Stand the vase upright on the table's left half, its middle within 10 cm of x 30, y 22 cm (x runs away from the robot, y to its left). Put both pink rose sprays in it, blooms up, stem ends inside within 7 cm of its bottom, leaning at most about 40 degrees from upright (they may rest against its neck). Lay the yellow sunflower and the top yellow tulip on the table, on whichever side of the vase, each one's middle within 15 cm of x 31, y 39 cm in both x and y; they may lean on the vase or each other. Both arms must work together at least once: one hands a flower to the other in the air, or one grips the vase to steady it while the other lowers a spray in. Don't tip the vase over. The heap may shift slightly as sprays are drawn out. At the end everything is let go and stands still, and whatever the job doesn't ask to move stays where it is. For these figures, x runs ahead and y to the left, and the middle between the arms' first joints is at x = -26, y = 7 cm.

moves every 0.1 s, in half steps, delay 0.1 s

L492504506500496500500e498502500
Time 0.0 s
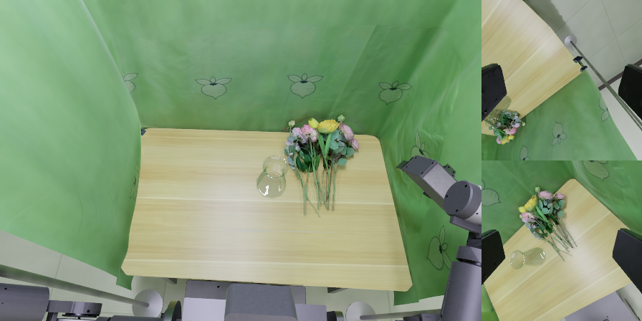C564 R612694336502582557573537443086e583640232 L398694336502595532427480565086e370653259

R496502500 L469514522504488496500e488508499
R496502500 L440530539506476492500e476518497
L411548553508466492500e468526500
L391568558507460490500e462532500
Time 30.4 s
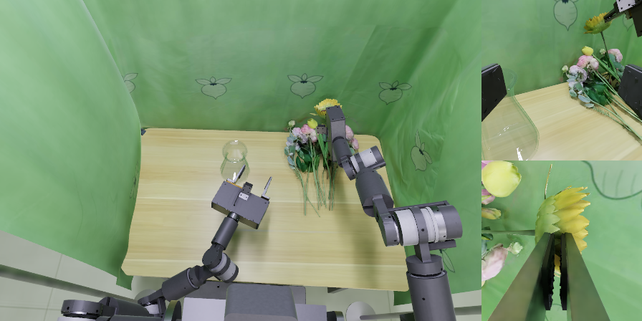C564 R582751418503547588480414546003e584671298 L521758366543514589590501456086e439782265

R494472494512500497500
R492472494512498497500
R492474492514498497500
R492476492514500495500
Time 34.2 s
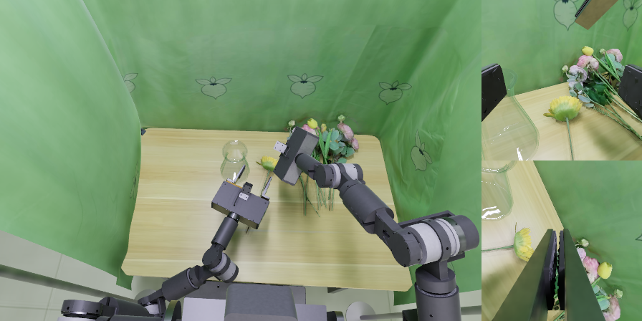C564 R543753388479573565548450572001e584658288 L521758366543514589590501456086e439782265

R647598513475568519500e490542531
R647586511481568519500e489544529
R631568507485564519500e491542524
R600548503491550514500e495532520
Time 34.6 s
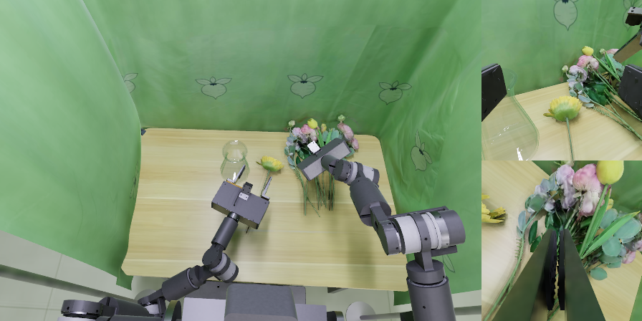C564 R574772391499582557585471545001e582667293 L521758366543514589590501456086e439782265

R558526501496530508500e497520512
R520508501498510502500e498508504
hold
hold
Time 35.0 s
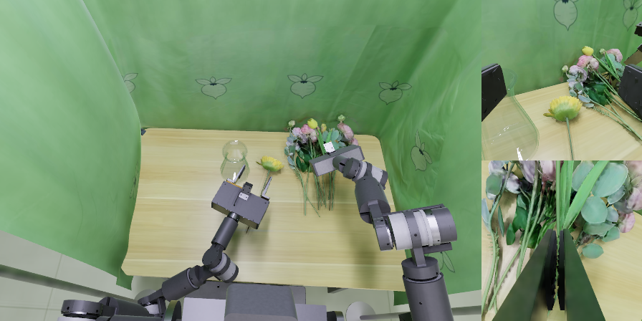C564 R585777391504584554593477528001e581671296 L521758366543514589590501456086e439782265

hold
hold
L510516503496502500500e500498506
L532556508488506503500e497494522
L549602514480508507500e496490538
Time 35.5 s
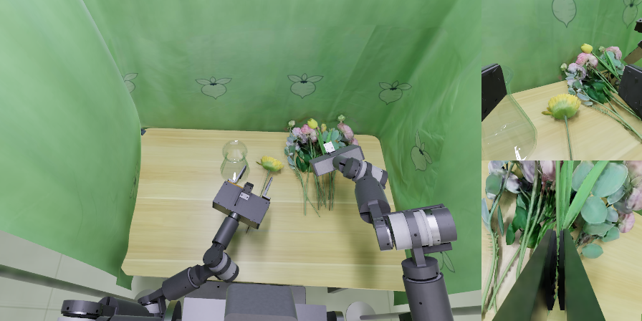C564 R585777391505584554593477528001e581671296 L524762366545517588589500455086e439782267

L543632520475504511500e496486548
L523640527473500511500e495484550
L505618526476498509500e494484542
L495572518486498507500e497490526
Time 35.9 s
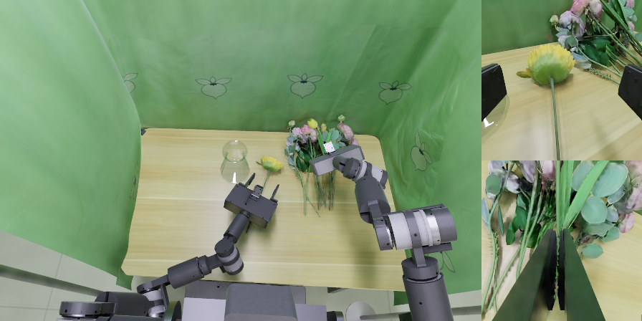C564 R585777391505584553593477528001e581671296 L530790371544536582588497454086e438779276

L496526508e499496510
L500504502
hold
hold
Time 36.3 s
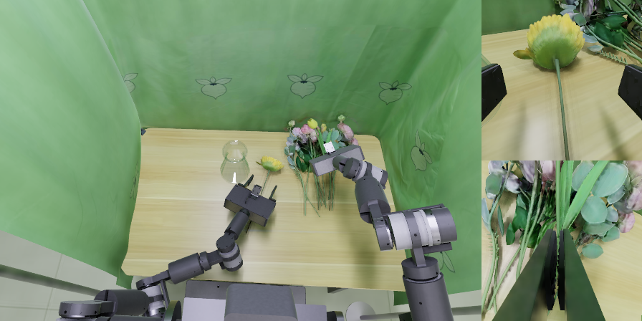C564 R585777391505584553593477528001e581671296 L530796373543541581589497454086e438778279

hold
R500500500500500500540 L502510506500500500460
R500500500500500500540 L507518514500500500460
R500502500500500500540 L505512510500500500463
R500500500500500500528 L504510508500500500476
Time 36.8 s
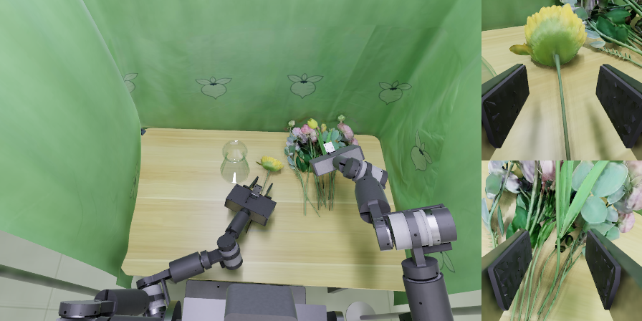C564 R585777391505584553593477528051e581671296 L530799374543541581589497454042e438778279

R498500500500500500509 L507518512500500500492
Re516494503 L505512510
Re518492505 L504512508
L505520510
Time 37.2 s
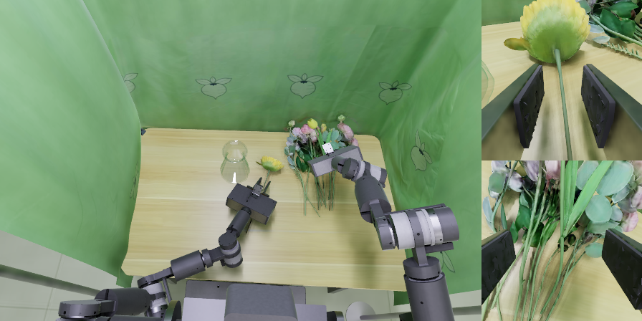C564 R584778391505585553593477529069e582670296 L531802376543541581589497454027e439777280

L505520510
L504516508
L504516508
L502514508
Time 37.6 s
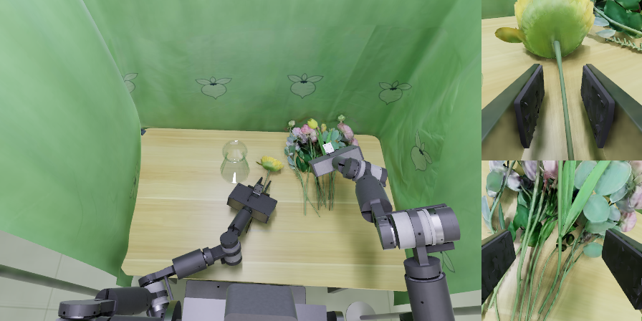C564 R584778391505585553593477529069e583670296 L532806378543541581589497454027e440776281

L502512508
L502508504
Re512496503 L500502502500500500474
Re512496503 L500500500500498500474
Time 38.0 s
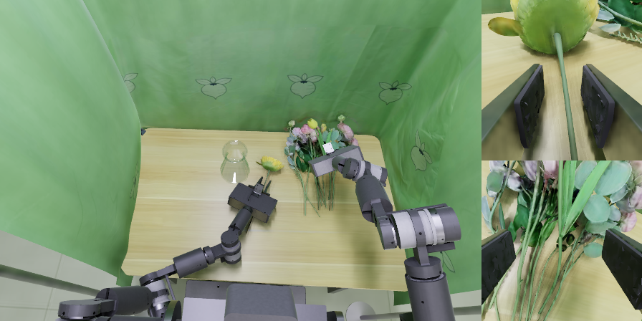C564 R584778391505585553593477529069e583670296 L533808379543541581589497454015e441776282

hold
hold
hold
hold
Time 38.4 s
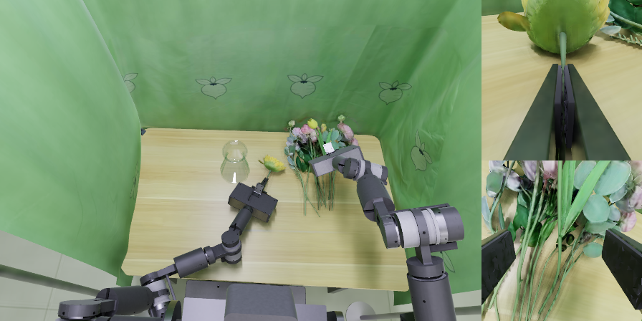C564 R584778391505585553593477529069e584670297 L533807379542541581589497455000e441775282

L500494498
L498490496
L498490496
L498490496
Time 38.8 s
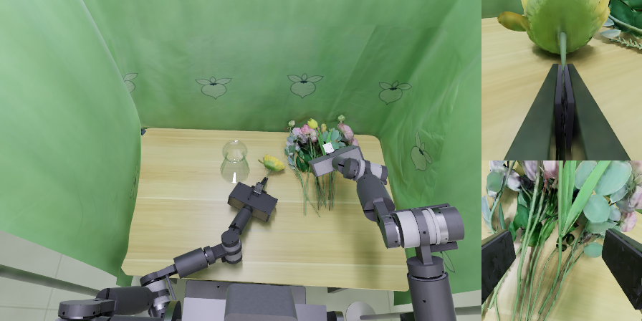C564 R584778391505585553593477529069e584670297 L532806379542541581589497455000e441776282

L498492498
L500494498
L500494498
L498494496
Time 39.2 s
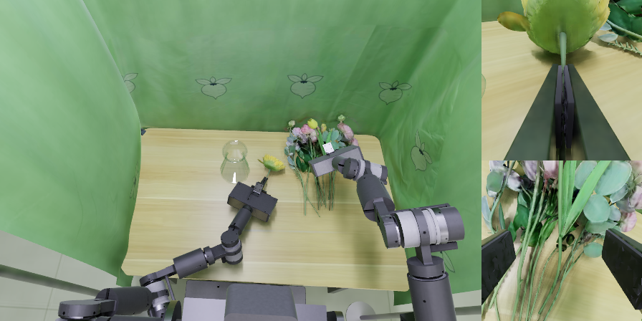C564 R584778391505585553593477529069e585670297 L532804379542541581589497455000e441776281

Re512496503 L498496496
Re514496503 L498496498
L498496498
L500496498
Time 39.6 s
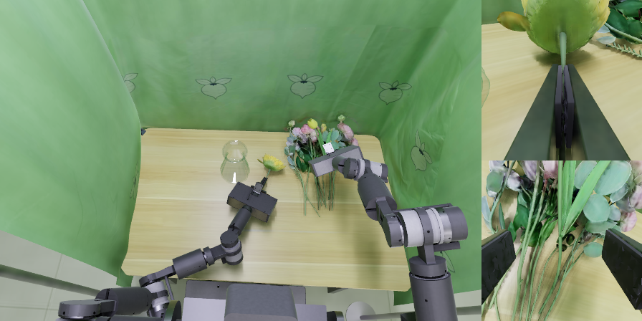C564 R584778391505585553593477529069e586669297 L532803378542541581589497455000e441776281

L500496498
L500496498
L500496498
L498496500
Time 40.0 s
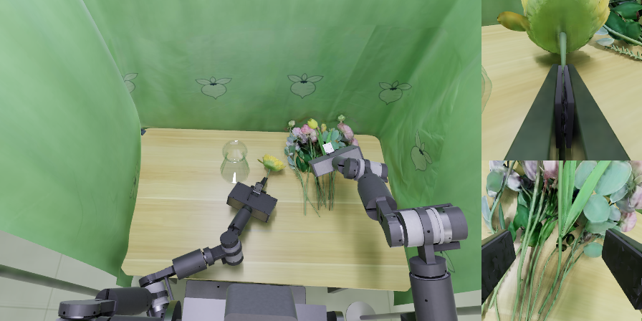C564 R584778391505585553593477529069e586669297 L532802378542541581589497455000e441776281

L498496500
L500496498
L500496498
L500496498
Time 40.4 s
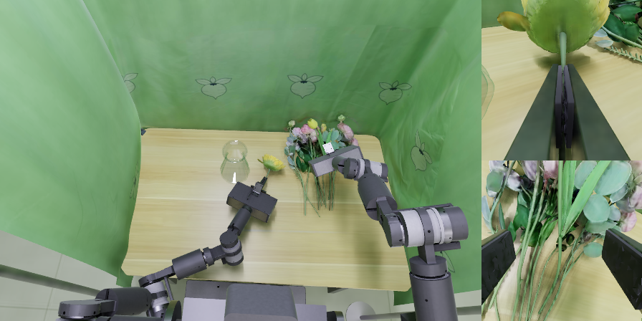C564 R584778391505585553593477529069e586669297 L531801378542541581589497455000e440776281

Re512496503 L498496498
Re512496503
hold
hold
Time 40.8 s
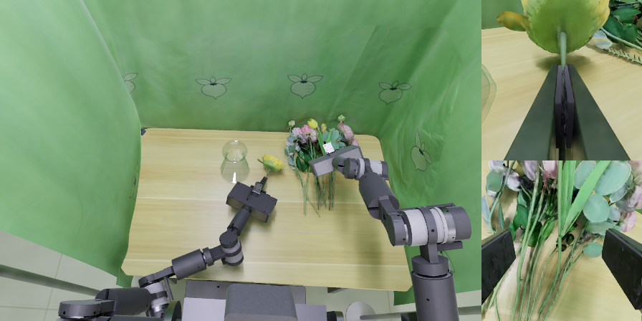C564 R584778391505585553593477529069e588669298 L531801377542541581589497455000e440777281

hold
hold
L500480504504500498500e496502500
L497420514520500491500e492504496
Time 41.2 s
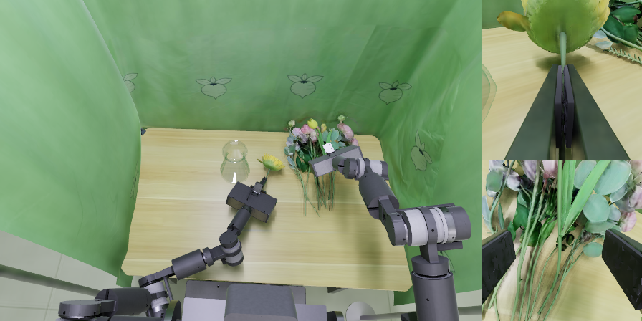C564 R584778391505585553593477529069e588669298 L531800377542540581589497455000e440777281

L485348521535498484500e486508491
L467298516547496480500e481510489
L444270503555492477500e479512487
L423268486555490479500e479512487
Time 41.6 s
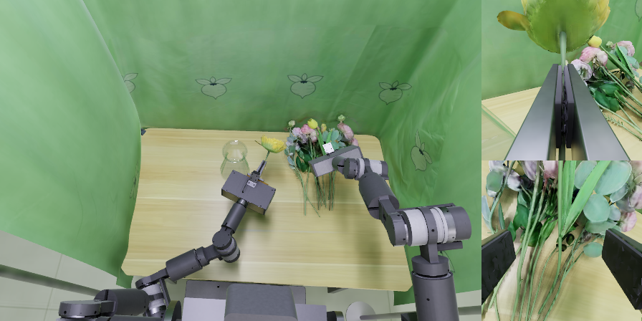C564 R584778391505585553593477529069e588669298 L527763380544509590590498456000e437778279

L413292474549488481500e481510487
L420342470539488484500e485508489
L449408477524492491500e490504495
L480468491508496498500e496502498
